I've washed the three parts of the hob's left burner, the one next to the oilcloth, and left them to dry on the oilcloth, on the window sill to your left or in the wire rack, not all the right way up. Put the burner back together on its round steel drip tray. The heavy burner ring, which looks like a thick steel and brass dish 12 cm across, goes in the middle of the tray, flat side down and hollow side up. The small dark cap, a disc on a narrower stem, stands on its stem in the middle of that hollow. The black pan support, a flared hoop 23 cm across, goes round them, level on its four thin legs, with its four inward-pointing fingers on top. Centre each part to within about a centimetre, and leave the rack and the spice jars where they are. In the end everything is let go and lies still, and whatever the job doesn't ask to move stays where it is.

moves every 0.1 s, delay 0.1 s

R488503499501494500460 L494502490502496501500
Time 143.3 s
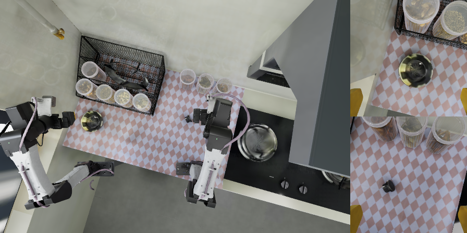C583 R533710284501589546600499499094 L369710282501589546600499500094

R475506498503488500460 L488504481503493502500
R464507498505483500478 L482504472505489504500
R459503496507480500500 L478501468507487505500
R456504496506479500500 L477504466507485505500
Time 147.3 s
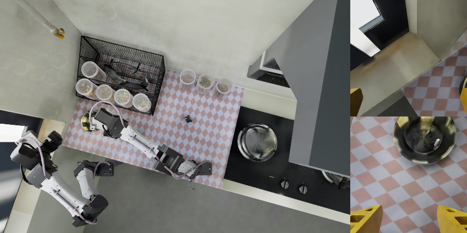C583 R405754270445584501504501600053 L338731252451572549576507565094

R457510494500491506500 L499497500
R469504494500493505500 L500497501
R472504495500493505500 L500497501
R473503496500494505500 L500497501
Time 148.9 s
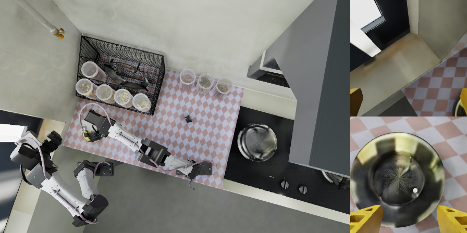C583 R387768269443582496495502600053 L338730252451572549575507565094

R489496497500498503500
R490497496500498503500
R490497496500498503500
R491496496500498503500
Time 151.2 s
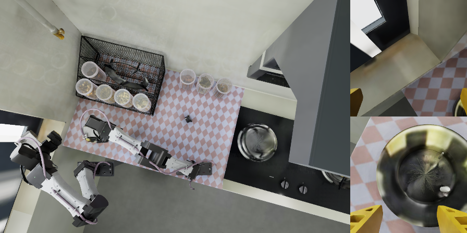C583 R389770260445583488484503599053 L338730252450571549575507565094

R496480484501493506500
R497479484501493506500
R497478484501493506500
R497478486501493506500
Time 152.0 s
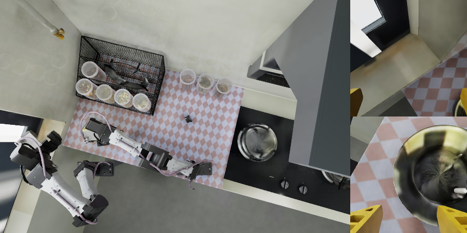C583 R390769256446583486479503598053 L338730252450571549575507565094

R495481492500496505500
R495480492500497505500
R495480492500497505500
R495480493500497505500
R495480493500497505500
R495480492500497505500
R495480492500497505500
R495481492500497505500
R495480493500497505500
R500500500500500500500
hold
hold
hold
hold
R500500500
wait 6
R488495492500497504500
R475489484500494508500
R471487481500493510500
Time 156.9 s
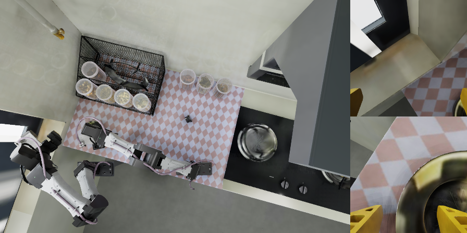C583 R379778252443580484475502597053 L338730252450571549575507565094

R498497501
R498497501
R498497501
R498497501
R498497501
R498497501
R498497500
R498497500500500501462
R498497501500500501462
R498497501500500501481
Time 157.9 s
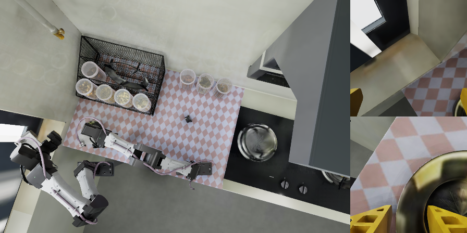C583 R380777252443580484476501597030 L338730252450571549575507565094

R498497499500500501488
R498498499500499501487
R498498500500500501487
R499498500
R499498500
R499498500
R499498499
R499498500
R499498500
R499498500
R499498500
R499498500
R499498500
R499498499
R499498499
R499498500
R496492502501500503490
R493485505502499505490
R493485504502499504490
R493486503502499504490
R493485502502499504490
R493485502502499504490
R493485502502499504490
R493485502502499504490
R493485502502499504490
R493486503502499504490
R495488502502499504490
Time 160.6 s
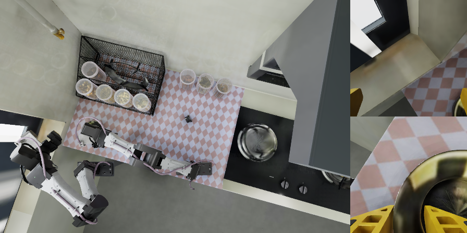C583 R379777252442580485476500597027 L338730252450571549575507565094

R496491501501499503490
R497492500
R497492500501499503490
R497492500501499503490
R497492500501499503490
R497492500
R497492500
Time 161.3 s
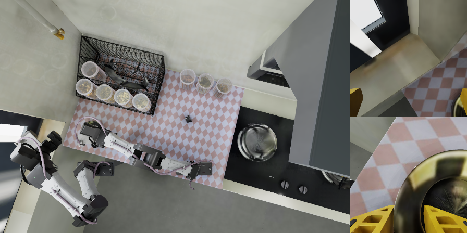C583 R378776253441580486476500597026 L338730252450571549575507565094

R498493500
R499494500
R500494500
R500495499
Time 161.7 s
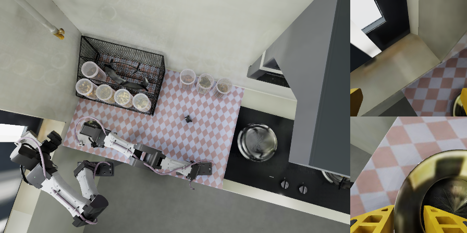C583 R378775253440579486476499597026 L338730252450571549575507565094

R500495499
R500495499
R500495499
R500495499
R500495499
R500495498
R500495498
R501495499
R501495499
R499473498501499503490
R497451497501498506490
R510431495500499505490
R521414495500500506490
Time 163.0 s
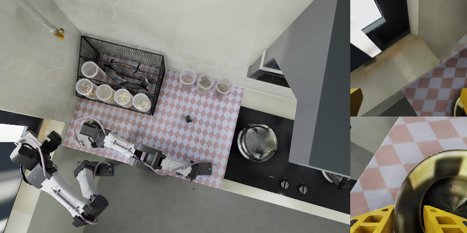C583 R379774252442580485475500597026 L338730252450571549575507565094

R514424497502501508490
R520442498502502507490
R533471498500503501490
R545492498498505496490
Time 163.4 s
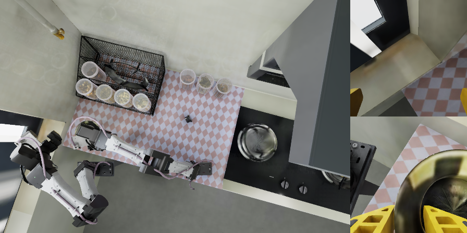C583 R384752250437577486475497597026 L338730252450571549575507565094

R537497501498505496490
R536490501499506498490
R538484500500506499490
R544482499500507498490
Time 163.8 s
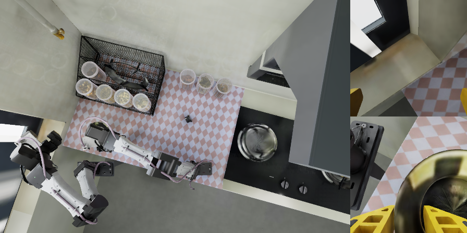C583 R397753248441580486477501597026 L338730252450571549575507565094

R534484502501506499490
R536488503500507498490
R541493502499508496490
R548495500499509495490
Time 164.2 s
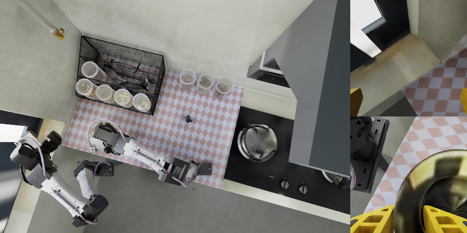C583 R408747247441580488481501598026 L338730252450571549575507565094

R537494502500508496490
R536493502500508497490
R539495503499509496490
R548497502499510495490
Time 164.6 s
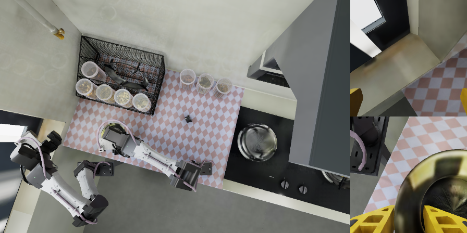C583 R422744246442581491487502599026 L338730252450571549575507565094

R536498503499509496490
R536498504500510496490
R539500503499511495490
R548502503498513494490
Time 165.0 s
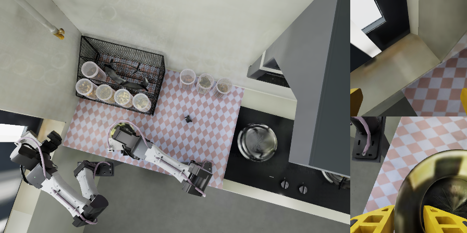C583 R433742246444582494494503600026 L338730252450571549575507565094

R536501505499511495490
R535501506499512496490
R539504506499513495490
R549505505498515494490
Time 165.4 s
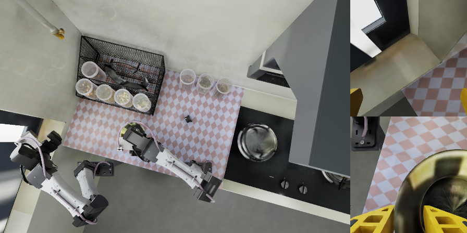C583 R443740247444583499502503600026 L338730252450571549575507565094

R539504505499513495490
R538504507499514495490
R540507507498516494490
R548509508497519493490
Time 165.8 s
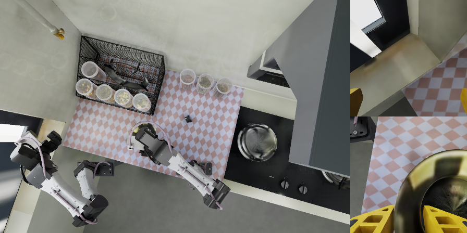C583 R456738248446584505515503599026 L338730252450571549575507565094

R535508507498515495490
R535507507498516495490
R539509507497518494490
R542510507496519494490
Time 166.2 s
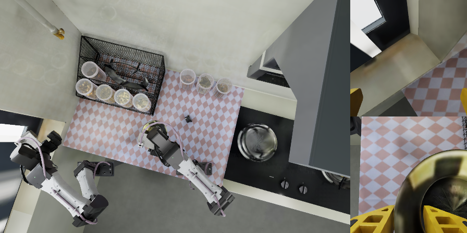C583 R469737250449585513532504595026 L338730252450571549575507565094

R544509509497521494490
R545509509497522494490
R537511506496518494490
R538511507496519494490
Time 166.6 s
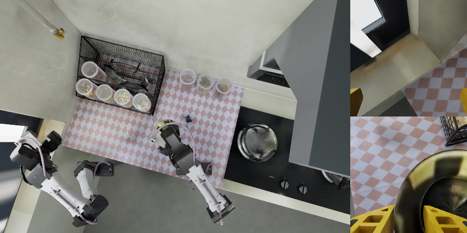C583 R482737252454586523551504586026 L338730252450571549575507565094

R541512507495522495490
R533512504496517495490
R533510503496518495490
R538510504495520496490
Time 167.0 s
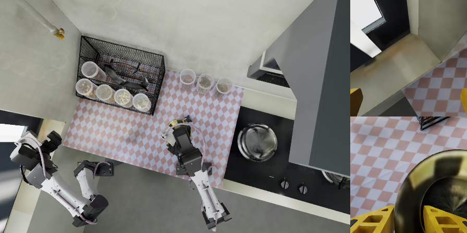C583 R492737255461586532567503575026 L338730252450571549575507565094

R532511503494517496490
R533511503495517496490
R536511503494519497490
R543511503494523496490
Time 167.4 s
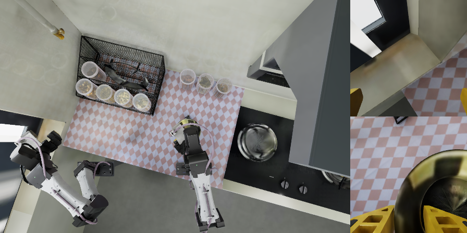C583 R502737257468587538580503560026 L338730252450571549575507565094

R542510503494522497490
R543510504494522497490
R544510505494522498490
R531509503494515498490
